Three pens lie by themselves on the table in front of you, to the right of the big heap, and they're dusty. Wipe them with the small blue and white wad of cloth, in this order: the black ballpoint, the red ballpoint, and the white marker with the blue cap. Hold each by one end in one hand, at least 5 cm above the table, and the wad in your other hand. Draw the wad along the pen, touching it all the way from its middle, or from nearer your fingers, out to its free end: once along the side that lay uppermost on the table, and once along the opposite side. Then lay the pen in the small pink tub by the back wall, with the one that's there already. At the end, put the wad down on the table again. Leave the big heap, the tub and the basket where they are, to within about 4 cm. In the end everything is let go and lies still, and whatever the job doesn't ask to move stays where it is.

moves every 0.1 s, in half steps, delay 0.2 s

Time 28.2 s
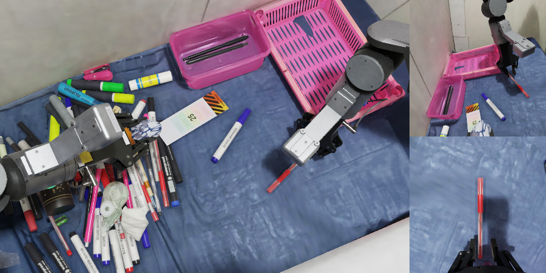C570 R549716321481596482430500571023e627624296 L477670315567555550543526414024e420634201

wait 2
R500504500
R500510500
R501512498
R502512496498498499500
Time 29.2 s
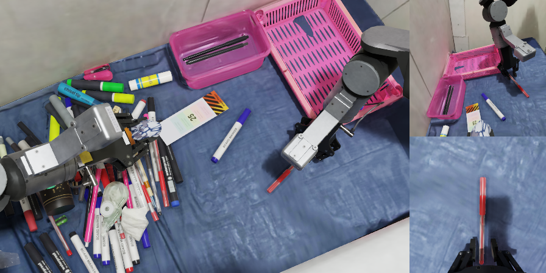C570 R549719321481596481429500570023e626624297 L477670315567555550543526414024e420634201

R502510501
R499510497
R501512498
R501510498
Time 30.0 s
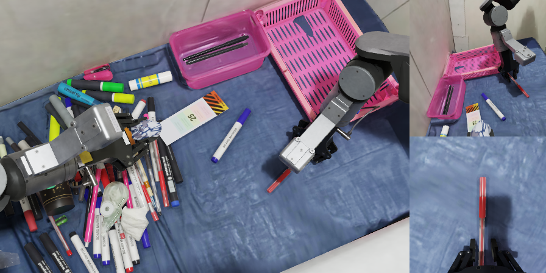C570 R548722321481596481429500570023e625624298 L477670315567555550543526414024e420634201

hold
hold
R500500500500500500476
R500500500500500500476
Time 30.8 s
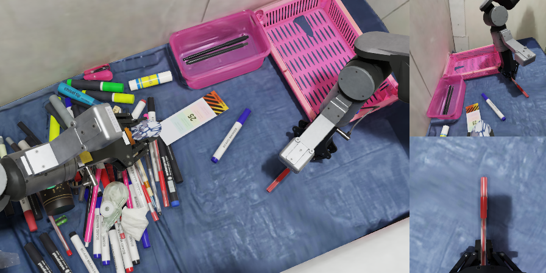C570 R548722321481596481429500570008e624624299 L477670315567555550543525414024e420634201

R489498489
R479494478
R474498474
R478504475
R487504486
R494500493
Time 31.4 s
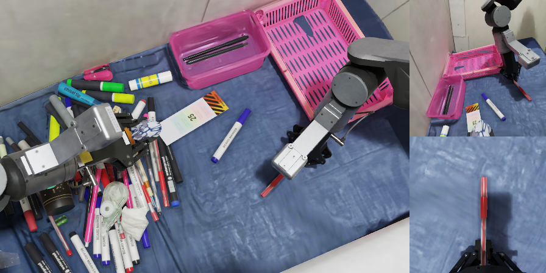C570 R544721317481597482429500571008e624625299 L477670315567555550543525414024e420634201

hold
hold
R500500500499500502514
R500500500499500502509
R500500500500500500505
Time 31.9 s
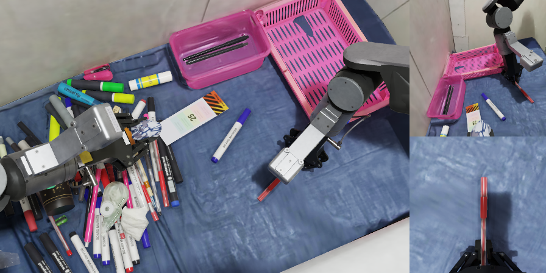C570 R543721316481596481429499570010e623625299 L477670315567555550543525414024e420634201

hold
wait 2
R505500504
R508498508
R509498510
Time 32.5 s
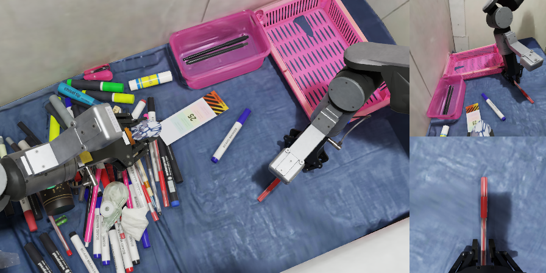C570 R544721316481596481429499570016e624625299 L477670315567555550543525414024e420634201

R511498511
R511498511
R511500511
R510500513
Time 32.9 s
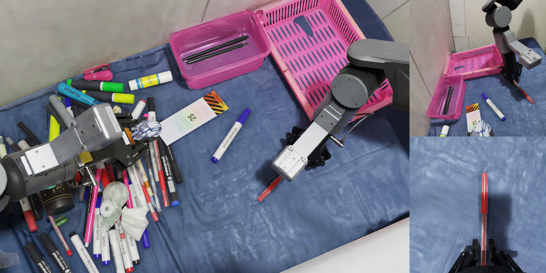C570 R545721318481596481428500570016e624625299 L477670315567555550543525414024e420634201

R512500514
R509500510
R504502506e499490508
R501504503e496490509
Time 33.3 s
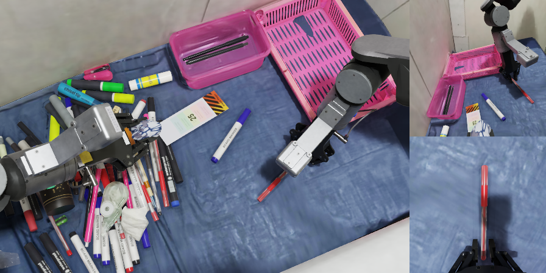C570 R547721320481596481429499570016e624624299 L477670315567555550543525414024e420634201

R505506504
R503506503
R504506502
R500500500
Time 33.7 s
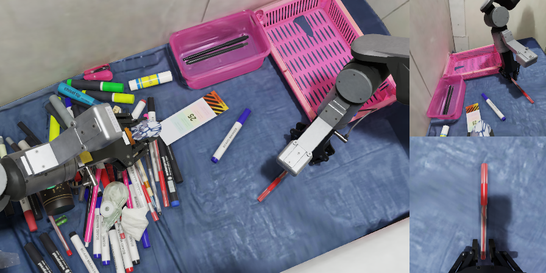C570 R547722320481596481428499570016e624623300 L477670315567555550543525414024e420634201

hold
hold
hold
R500500500500500500484
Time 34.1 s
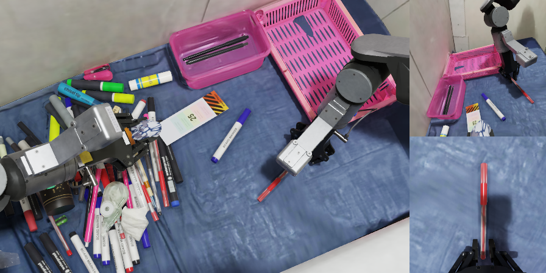C570 R547722320481596481429499570016e624623300 L477670315567555550543525414024e420634201

R500500500500500500484
R500500500500500500493
R500500500500500500493
R500500500500500500493
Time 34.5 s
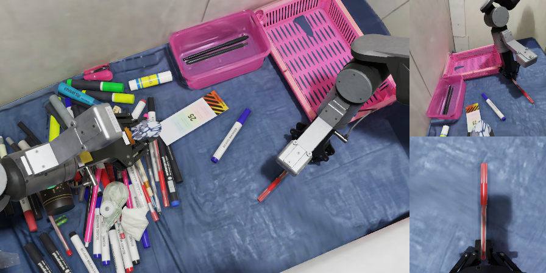C570 R547722320481596481429500570008e625622300 L477670315567555550543525414024e420634201

R500472500
R500446500
R490414509500506511493
R483396515498512521492
R460408533498516525493
R436426544498520530492
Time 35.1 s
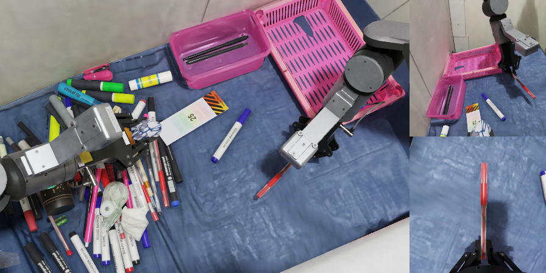C570 R545707320473594480432496573008e628618299 L477670315567555550543525414024e420634201

R418440550499520534492
R414452555499520532492
R418460550500518530492 L525488506499500502490
R420462544501514529492 L552476511
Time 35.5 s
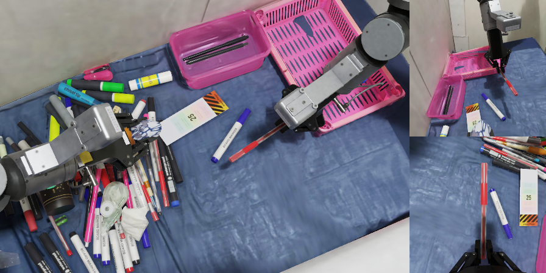C570 R529693329450585484446483582008e628617299 L477670315567555550543525414024e421635202

R442472534501510522492 L586474528501502503490
R458478523502508516492 L601486539500502504490
R480490511501504507492 L605510549
R492498503 L596534556
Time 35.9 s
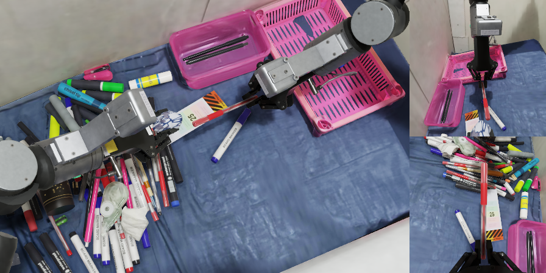C570 R516687337435576490456474586008e625620300 L491668320564558549544525414024e424639209

L584550553
L578550551
L560540538
L543526527
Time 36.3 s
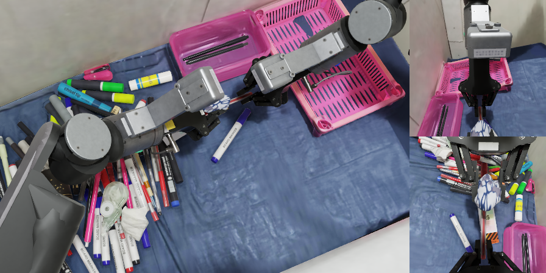C570 R515687337435575490457474586008e625620301 L508676331565558549543526414024e433645222

L520512515
L508502506
hold
hold
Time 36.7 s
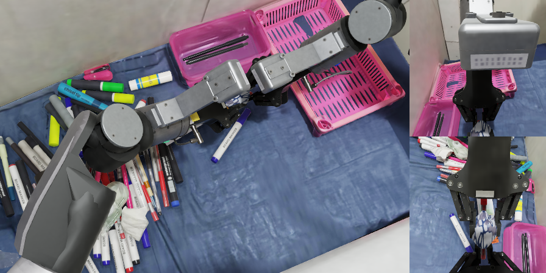C570 R515687337435575490457474586008e625620301 L513680334565558549543525413024e437648227

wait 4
L497504501
L496508500
L496510500
L496510500
L494510498
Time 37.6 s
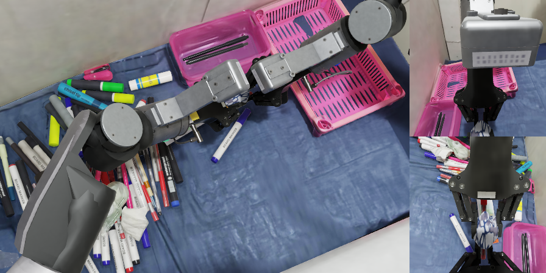C570 R515687337435575490457473586008e625620301 L513680335565558549542526413024e438648227

L494512498
L492514499
L500500500500500500490
hold
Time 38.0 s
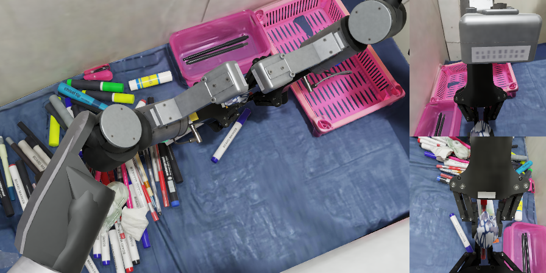C570 R515687337435575490457474586008e625620301 L513681335566557549542527413024e438648227

hold
hold
L498504499
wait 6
L492500494
L485498489497498501490
L473494482
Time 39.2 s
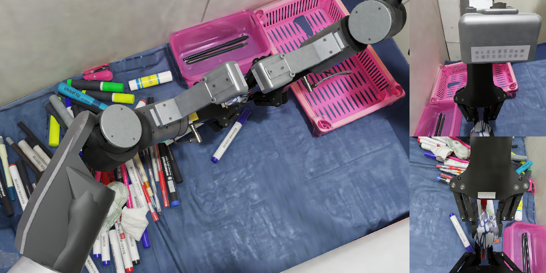C570 R515687337435575490457474586008e625620301 L513681335566557549542527413024e437648226

L466490479
L457490478
L454490474
L451488473
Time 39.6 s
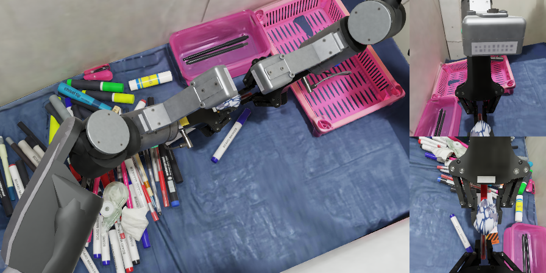C570 R515687337435575490457474586008e625621301 L508678331566557549542526413024e434646222

L451486473
L453486473
L453486473
L455486472
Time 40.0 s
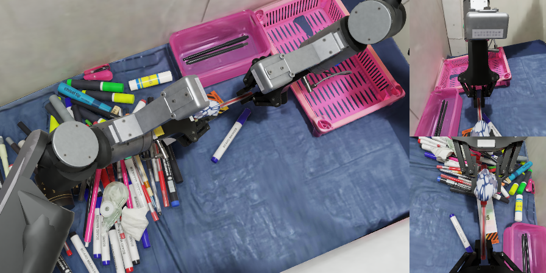C570 R515687337435575490457474586008e625620301 L498676326565558549543526413024e429643216

L454486474
L456488475506502492490
L459490478510506481490
L456526486515508469490
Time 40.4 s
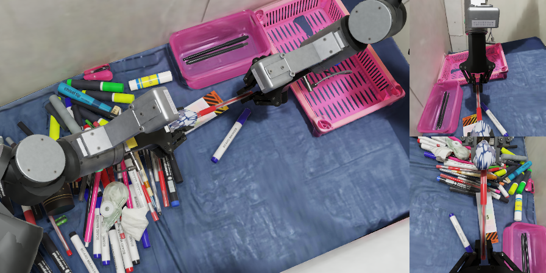C570 R515687337435575490457473586008e625620301 L490673320567555550543526413024e425641209

L456552496518510462490
L491562511515510461490
L525548532516508461490
L557530539515508465490
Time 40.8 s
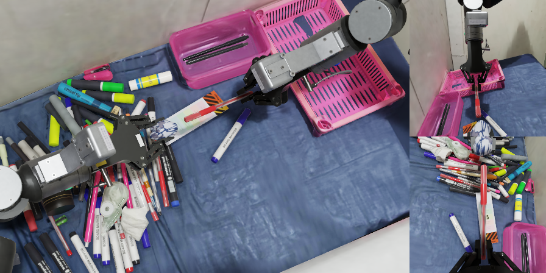C570 R515687337435575490457473586008e625620301 L483681319582530549542527413024e429644208

L564520543513508471490
L569512542509504484490
L568514544
L564508538
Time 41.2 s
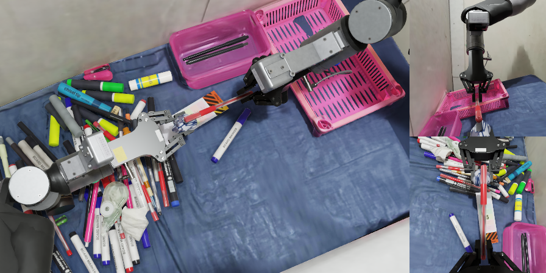C570 R515687337435575490457473586008e625620301 L495687327588510547543526414024e441652220

L561506535
L547502528
L536498522
L517494511
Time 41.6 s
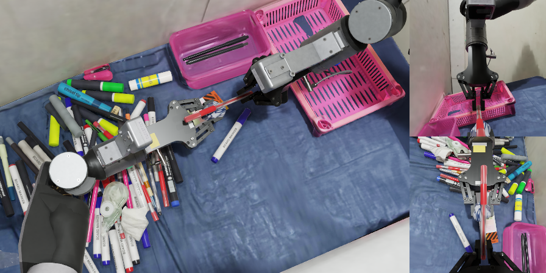C570 R515687337435575490457473586008e625620301 L507690333588510547543526414024e447654227

L507492503
L501492503
L501494503
L501494503
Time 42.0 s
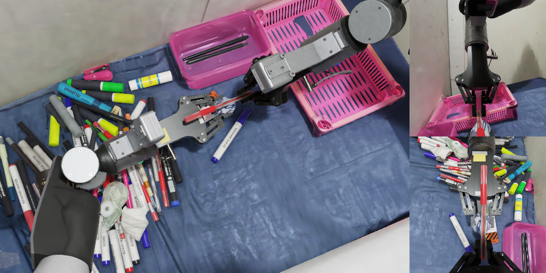C570 R515687337435575490457473586008e625620301 L509689335588509547543526414024e449655229

L501494503
L501492503
L501492503
L502494501
L502494501
L502494501
L502496501
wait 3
L502494501
L502492501
L503492499
L501494498
L503494499
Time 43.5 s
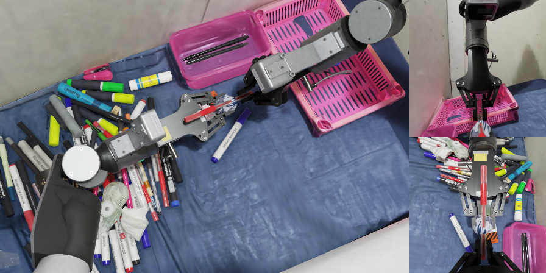C570 R515687337435575490457473586008e625620301 L510688335588509547543526414024e449655229

L503492499
L500500500
hold
hold
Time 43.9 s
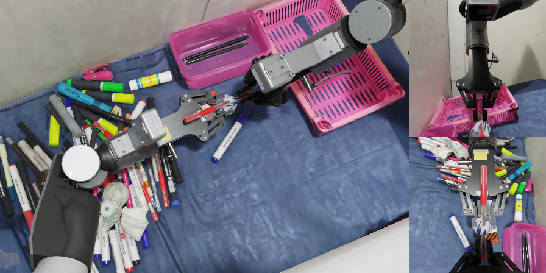C570 R515687337434575490457473586008e625620301 L510688335588509547543526414024e449655228

hold
L500496500
L500496500
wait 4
L495494496
L488492493497500501490
L479486487
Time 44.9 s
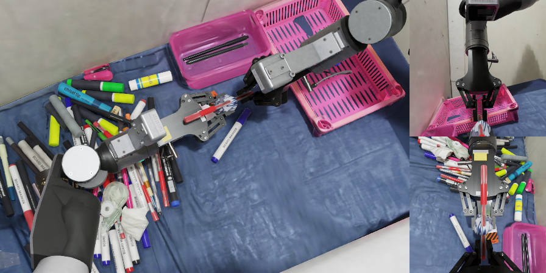C570 R515687337434575490457473586008e625620301 L510688334588509547543526414024e448654227

L470482483
L466476479
L462474477
L460472477
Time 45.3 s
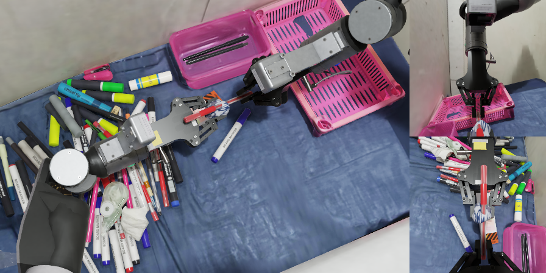C570 R515686337434575490457473586008e625620301 L504686331588511546543525413024e444654223

L457472478
L458472476
L458472476
L458474476
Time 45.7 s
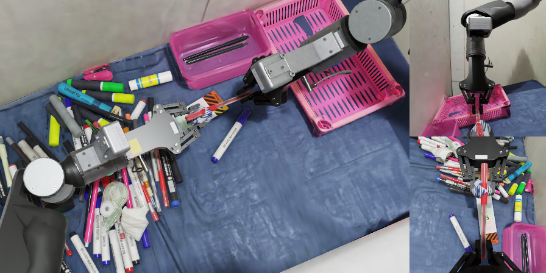C570 R515686337434575490457473586008e625620301 L496680325588510546543525413024e439652217

L458476476
L458480476
L456486475
L471496486
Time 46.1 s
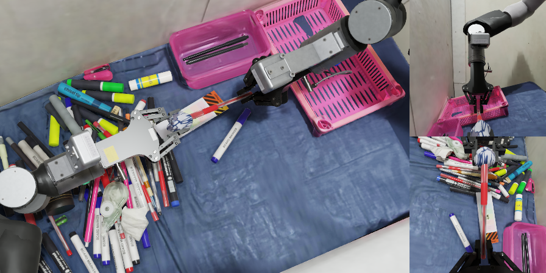C570 R515687337435575490457474586008e625620301 L489675320588509546543526413024e434649212

L489502495e488490497
Le493494501
hold
hold
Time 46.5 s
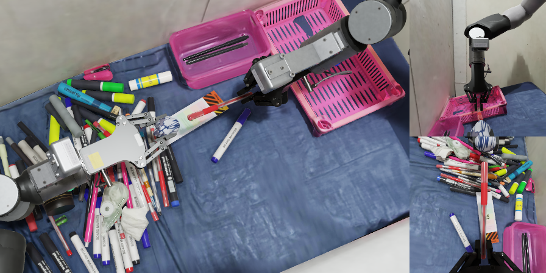C570 R515687337435575490457474586008e625620301 L485674318588510547543525413024e432647210

hold
R503504529508506492492 L494500498498498506490
R507508560513510484492 L491498496495496513490
R507512592521516476492 L487494495491494520490
R507516612526520470492 L486490492488494523490
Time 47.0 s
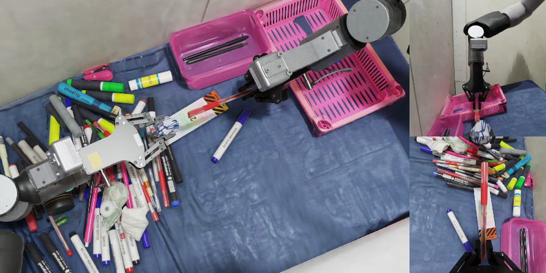C570 R517688343439579496458472587008e622621303 L484674318587515548543526413024e430645208

R505516615527522468492 L484488491487494525490
R504516614527522468492 L484488491489494526490
R499536604518516479492 L483486493491492527490
R493558593509508489492e427530519 L483486493489492526490
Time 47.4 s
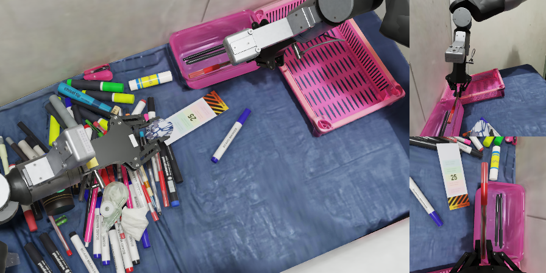C570 R520693367462590522465464587008e612623308 L482673317580534549543525413024e424639204

R498582566503506493492e434538507 L485486494491494522490
R491594537 L484486496491494522490
R493580521 L488490497493496517490
R499560513 L493490497497498512490
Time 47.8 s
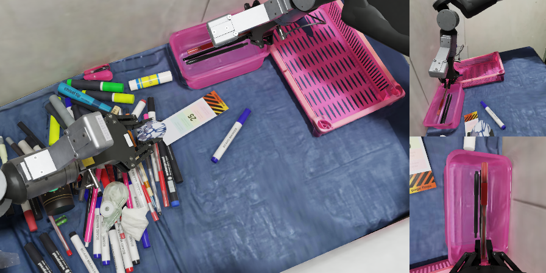C570 R518707382466590527467462586008e600627312 L478671315570551550543525413024e420634201

R498534506 L496498498497498507490
R500522500
R500510500
R500504500
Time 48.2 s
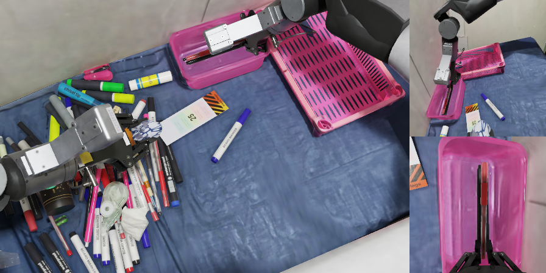C570 R518715384467591527467463587008e594631312 L478670315567556549543526413024e419632201

R502502501
hold
hold
R500502500501498498524
R500502500501498498524
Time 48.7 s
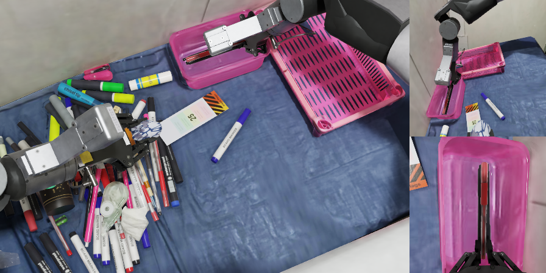C570 R518716383467591526467463587008e594631312 L478670315567556549543526413024e419632201

R500500500500500500518
hold
hold
hold
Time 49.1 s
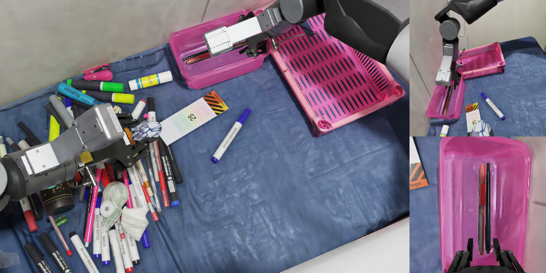C570 R518716383467591527466463586030e594630312 L477670315566556549543526413024e419632201

hold
R504472491
R506444481
R506416461496488500500
R506402446488476497500
R502432423483466493500
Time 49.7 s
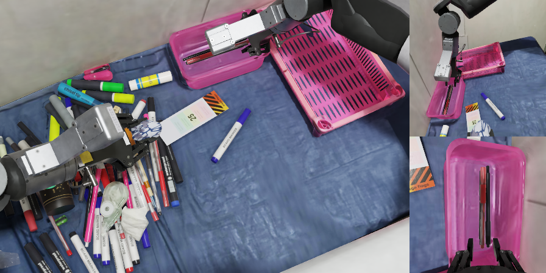C570 R519707378467592523464465586030e599628312 L477670315566556549543526413024e419632201

R497466401480458491500
R496510386477454488500
R498528393479456487500
R498558412480458485500
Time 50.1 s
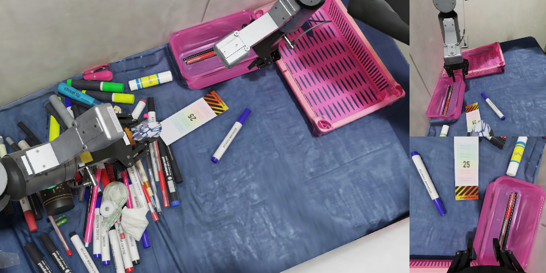C570 R519699359470595500438481576030e602623313 L477670315566556549543526413024e419632201

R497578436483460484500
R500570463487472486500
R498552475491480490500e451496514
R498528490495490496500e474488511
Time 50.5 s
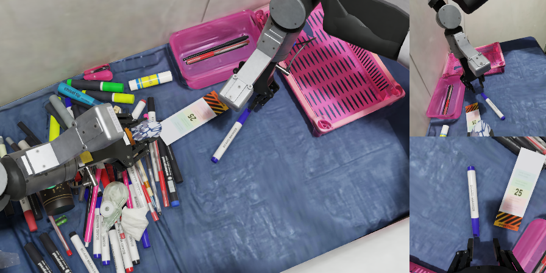C570 R519712344483597481418497558030e596625314 L478670315566556549543526413024e419632201

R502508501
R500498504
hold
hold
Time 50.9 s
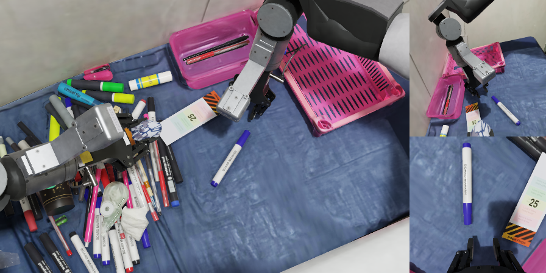C570 R519715343485596478416500554030e592625315 L478670315566556549543526413024e419632201

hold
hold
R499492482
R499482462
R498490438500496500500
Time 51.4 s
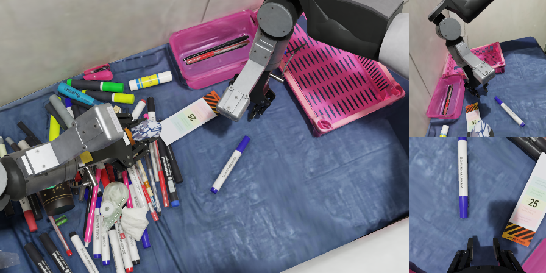C570 R519714342485597478416500555030e593624315 L478670315566556549543526413024e419632201

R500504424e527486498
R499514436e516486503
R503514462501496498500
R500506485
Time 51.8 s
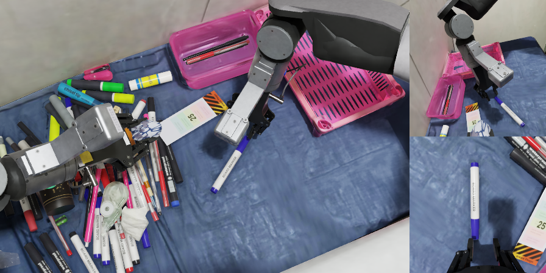C570 R519714329486596478415500553030e597623315 L478670315566556549543526413024e419632201

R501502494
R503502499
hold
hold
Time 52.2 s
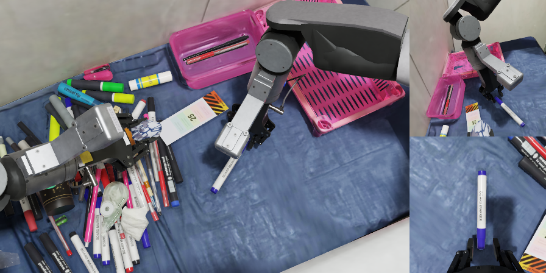C570 R519715327486597478415500553030e598623315 L478670315566556549543526413024e419632201

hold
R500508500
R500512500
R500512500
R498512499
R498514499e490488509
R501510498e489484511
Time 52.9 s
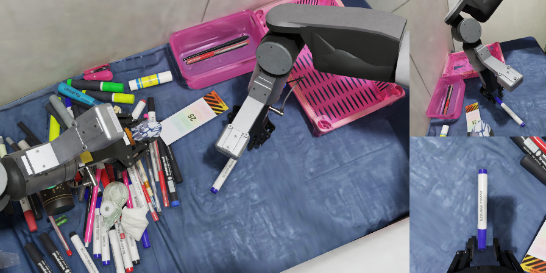C570 R519717327486597478415499553030e597623315 L478670315566556549543526413024e419632201

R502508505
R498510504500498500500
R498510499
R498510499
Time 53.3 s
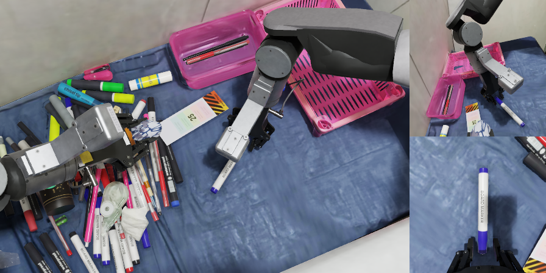C570 R519719327486596478415500552030e596622316 L478670315566556549543526413024e419632201

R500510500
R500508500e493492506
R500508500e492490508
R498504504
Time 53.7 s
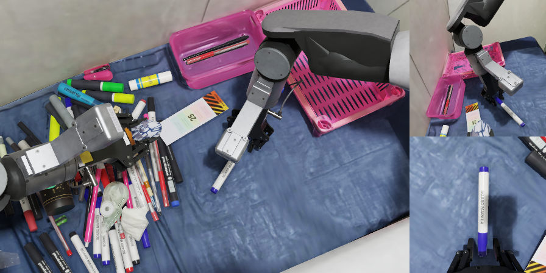C570 R519721327486596477415500552030e595622316 L478670315566556549543526413024e419632201

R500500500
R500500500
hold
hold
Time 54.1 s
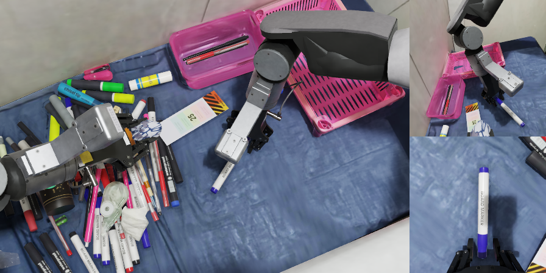C570 R518721327486596477415500552030e594621316 L478670315566556549543526413024e419632201

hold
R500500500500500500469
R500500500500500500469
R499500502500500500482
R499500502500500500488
